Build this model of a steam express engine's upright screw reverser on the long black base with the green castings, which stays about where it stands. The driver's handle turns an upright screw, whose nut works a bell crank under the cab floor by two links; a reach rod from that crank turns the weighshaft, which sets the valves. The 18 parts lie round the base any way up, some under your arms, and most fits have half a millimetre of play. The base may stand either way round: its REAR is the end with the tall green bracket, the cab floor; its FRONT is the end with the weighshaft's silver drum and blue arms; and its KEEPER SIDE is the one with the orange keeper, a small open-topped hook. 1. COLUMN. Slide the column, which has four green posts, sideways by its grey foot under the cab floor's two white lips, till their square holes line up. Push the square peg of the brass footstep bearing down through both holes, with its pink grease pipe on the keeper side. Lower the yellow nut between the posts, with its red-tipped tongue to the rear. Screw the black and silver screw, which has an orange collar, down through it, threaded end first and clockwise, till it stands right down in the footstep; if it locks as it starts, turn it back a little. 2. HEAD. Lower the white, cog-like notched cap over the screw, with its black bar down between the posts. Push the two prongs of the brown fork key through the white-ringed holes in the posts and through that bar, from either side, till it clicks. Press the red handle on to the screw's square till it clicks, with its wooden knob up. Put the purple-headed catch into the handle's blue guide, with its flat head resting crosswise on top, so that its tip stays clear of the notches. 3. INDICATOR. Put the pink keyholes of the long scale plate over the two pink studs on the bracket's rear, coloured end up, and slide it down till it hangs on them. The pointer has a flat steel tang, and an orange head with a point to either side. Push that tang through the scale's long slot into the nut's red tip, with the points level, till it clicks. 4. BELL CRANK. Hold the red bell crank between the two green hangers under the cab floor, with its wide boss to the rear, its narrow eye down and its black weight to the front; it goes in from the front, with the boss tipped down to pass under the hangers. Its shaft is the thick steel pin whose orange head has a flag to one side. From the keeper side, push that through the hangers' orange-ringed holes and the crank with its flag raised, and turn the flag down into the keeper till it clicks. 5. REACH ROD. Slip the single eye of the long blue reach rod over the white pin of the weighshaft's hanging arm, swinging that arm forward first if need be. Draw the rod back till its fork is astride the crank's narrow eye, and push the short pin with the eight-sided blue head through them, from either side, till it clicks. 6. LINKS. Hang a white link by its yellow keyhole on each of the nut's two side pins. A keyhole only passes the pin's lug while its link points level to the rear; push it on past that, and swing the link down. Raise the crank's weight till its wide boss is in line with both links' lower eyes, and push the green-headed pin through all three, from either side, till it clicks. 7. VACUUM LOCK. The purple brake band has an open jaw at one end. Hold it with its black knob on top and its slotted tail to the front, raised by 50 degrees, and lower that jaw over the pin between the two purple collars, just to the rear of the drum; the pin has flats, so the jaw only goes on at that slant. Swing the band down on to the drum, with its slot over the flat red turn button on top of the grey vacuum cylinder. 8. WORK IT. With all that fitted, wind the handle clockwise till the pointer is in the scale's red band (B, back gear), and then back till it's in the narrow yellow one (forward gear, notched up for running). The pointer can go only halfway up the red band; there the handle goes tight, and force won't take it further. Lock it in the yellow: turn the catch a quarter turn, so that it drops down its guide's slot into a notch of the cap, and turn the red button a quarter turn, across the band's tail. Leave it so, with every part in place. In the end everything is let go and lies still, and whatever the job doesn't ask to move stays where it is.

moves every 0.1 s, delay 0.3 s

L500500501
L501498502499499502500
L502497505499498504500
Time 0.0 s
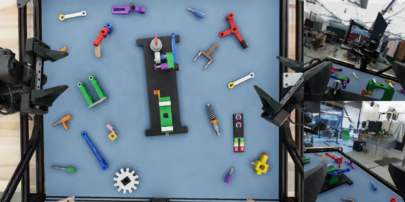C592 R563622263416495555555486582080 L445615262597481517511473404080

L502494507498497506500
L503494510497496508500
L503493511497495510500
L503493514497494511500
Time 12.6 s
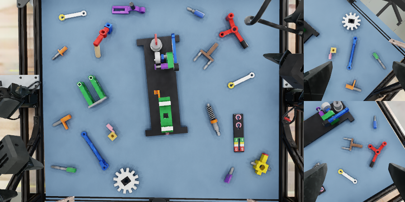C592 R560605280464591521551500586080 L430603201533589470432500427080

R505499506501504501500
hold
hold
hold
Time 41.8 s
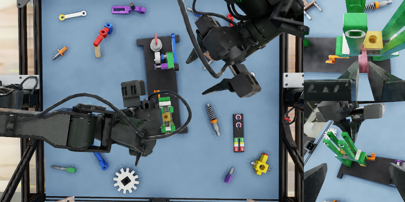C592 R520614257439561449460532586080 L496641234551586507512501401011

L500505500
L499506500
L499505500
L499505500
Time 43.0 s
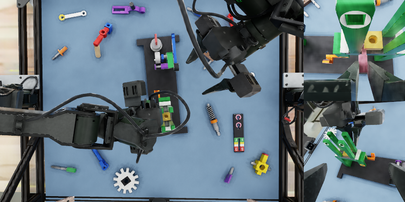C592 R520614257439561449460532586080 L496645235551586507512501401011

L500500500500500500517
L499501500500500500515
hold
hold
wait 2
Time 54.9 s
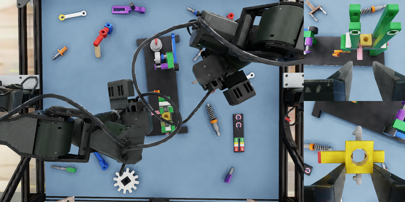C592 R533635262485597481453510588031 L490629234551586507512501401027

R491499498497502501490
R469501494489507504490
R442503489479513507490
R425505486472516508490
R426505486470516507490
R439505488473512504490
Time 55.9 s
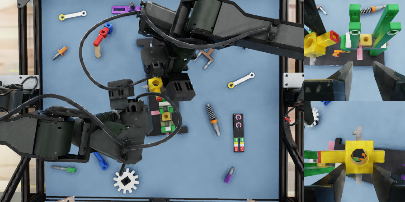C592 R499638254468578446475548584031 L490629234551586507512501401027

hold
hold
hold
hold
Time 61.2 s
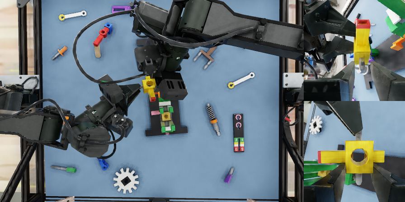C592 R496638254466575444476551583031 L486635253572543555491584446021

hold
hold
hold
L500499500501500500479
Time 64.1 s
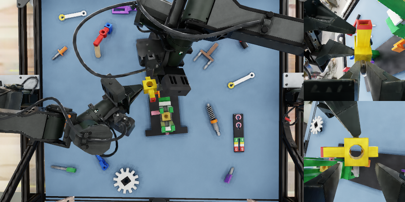C592 R498635256466575444476551583045 L487635253572543554491584446008

R502496502
hold
hold
hold
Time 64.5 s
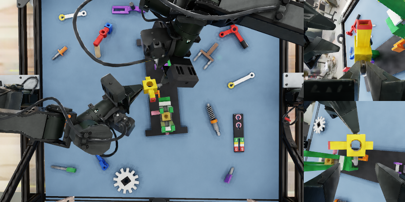C592 R500630260466575444476551583045 L487635253572543554491584446008

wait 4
R502495500501500501500
R508482498501500505500
R516467495502500510500
R525456491503500513500
R532451488504499515500
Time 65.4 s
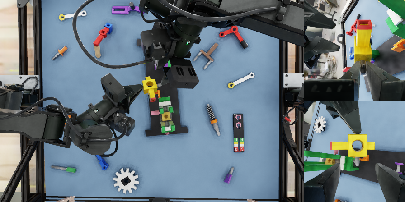C592 R501628260465575444475550583045 L487635253572543554491584446008

R536452486504499516500
R538456485504499517500
R535465486504499515500
R529476488503499511500
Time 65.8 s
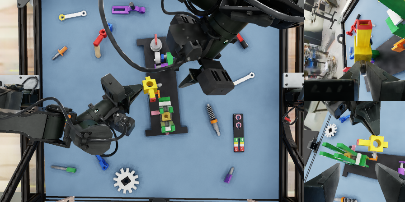C592 R511610256452569446466542584045 L487635253572543554491584446008

R518485492502499507500
R508495497
R502500499
hold
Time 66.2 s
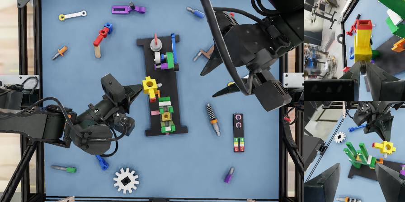C592 R523597252440561448458531585045 L487635253572543554491584446008

hold
hold
L501487501504500497493
L501459501511502490493
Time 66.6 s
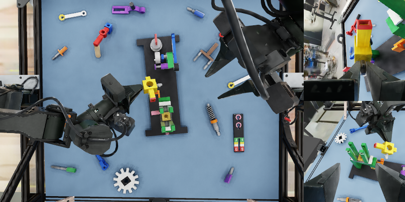C592 R525596251440561448458531585045 L487635253572543554491584446008

L497437503517501485493
L495444503514500486493
L496473502507499494493
L498495500
L500501499
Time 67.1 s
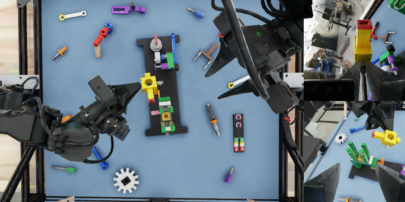C592 R525596251439561448458531585045 L487619254578524559502592460008

hold
hold
hold
L503499498501501500493
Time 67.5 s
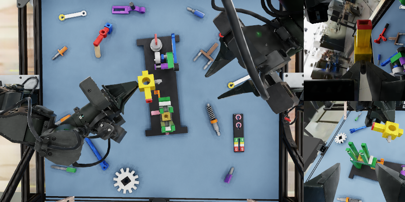C592 R525596251439561448458531585045 L486615254578519560505593464008

L509497490506501500493
L517497480512502500493
L522497471516502501493
L522499466517502502493
L519503463517501502493
L514505466516501502493
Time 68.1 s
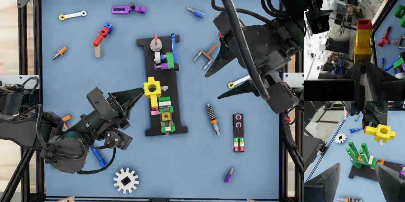C592 R525596251439561448458531585045 L491614249579513560504596474008

L509506472512500502493
L505505482507499501493
L502503492
L501501499
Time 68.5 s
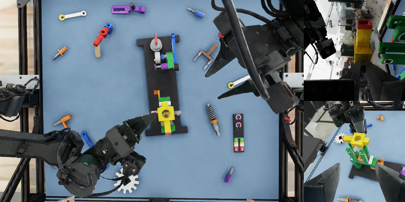C592 R525596251439561448458531585045 L498615235580502560500600496008

hold
hold
hold
hold
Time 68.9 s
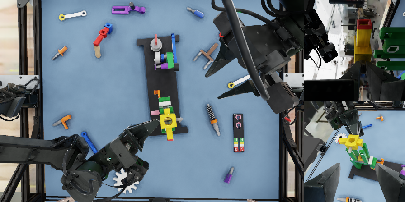C592 R525596251439561448458531585045 L499616232579500561500600500008

L500502499
L500504499
L500506500
L499506500
L500505500
L500503500
L500503500
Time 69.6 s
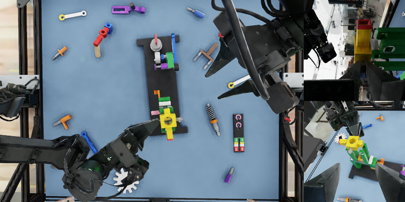C592 R525596251439561448458531585045 L499618232579500561500600500008

L500504500
L500505500
L500504500
L500504501
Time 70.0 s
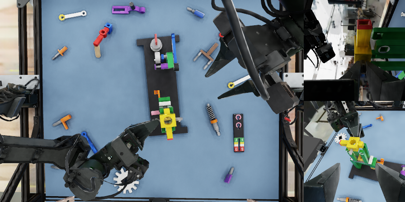C592 R525596251439561448458531585045 L499619232579500561500600500008

L500505500
L500506500
L500504500
L500505500
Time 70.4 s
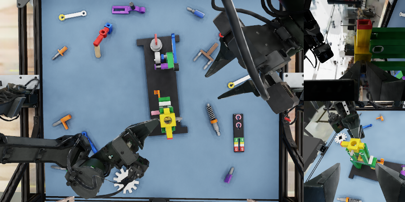C592 R525596251439561448458531585045 L499621232579500561500600500008

L500506500
L500508500
L500507500
L500504500
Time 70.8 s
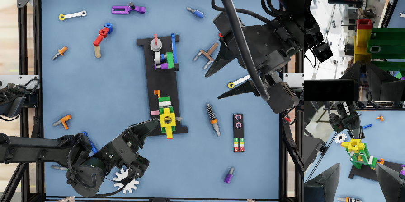C592 R525596251439561448458531585045 L499622232579499561501600500008

L500505501
L500506500
L500504500
L500505501
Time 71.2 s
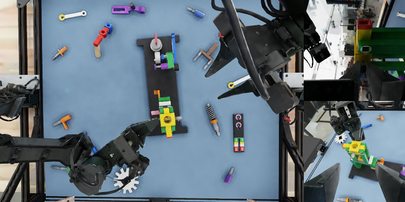C592 R525596251439561448458531585045 L499624232579500561500600500008

L500505500
L500505500
L500504500
L500504500
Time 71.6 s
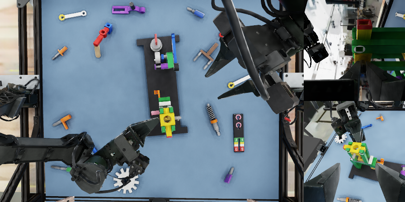C592 R525596251439561448458531585045 L499626232579500561500600500008

L500505500
L500505500
L500505500
L500504500
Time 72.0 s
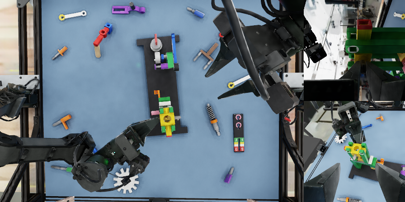C592 R525596251439561448458531585045 L499628232580500561500600500008

L500505500
L500505500
L500505500
L500505500
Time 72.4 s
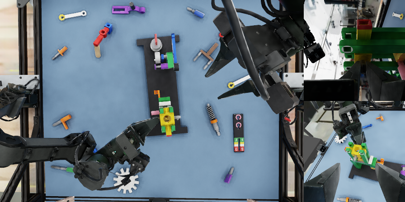C592 R525596251439561448458531585045 L499630232580500561500600500008

L500504500
L500504500
L500504500
L500505500
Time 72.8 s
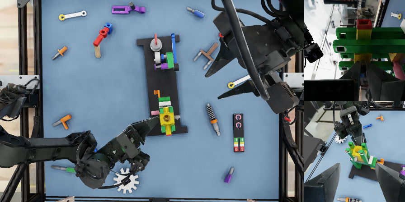C592 R525596251439561448458531585045 L499632232579500561500600500008

L500505500
L500505500
L500504501
L500505500
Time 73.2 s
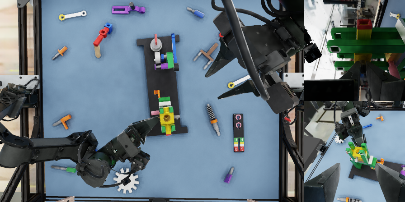C592 R525596251439561448458531585045 L499633232580500561500600500008

L500505500
L500505500
L500505500
L500505500
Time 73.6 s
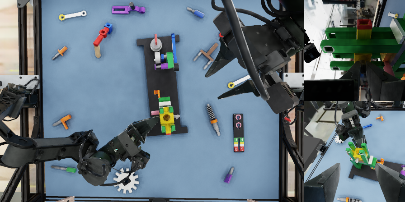C592 R525596251439561448458531585045 L499635232579500561500600500008

L500505500
L500504500
L500504500
L500503500
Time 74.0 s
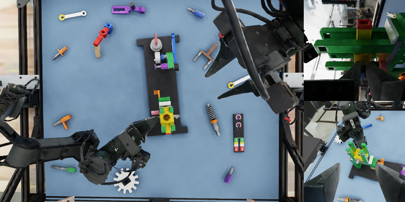C592 R525596251439561448458531585045 L499637232579500561500600500008

hold
hold
hold
L500500500500500500514
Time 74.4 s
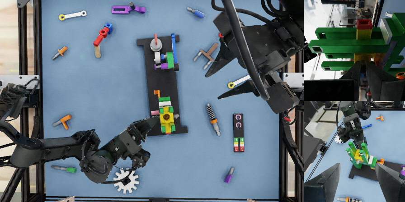C592 R525596251439561448458531585045 L499638232579500561500600500008

L500500500499501499508
L500500501500500500506
hold
hold
hold
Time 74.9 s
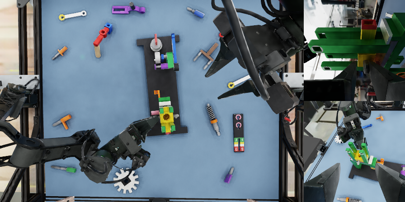C592 R525596251439561448458531585045 L499638232580500560500600500017

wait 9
L491501492
L473501479
L468501477
L481501488
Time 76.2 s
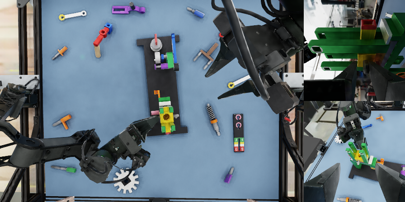C592 R525596251439561448458531585045 L499638232580500560500600500016

L496500499
hold
hold
hold
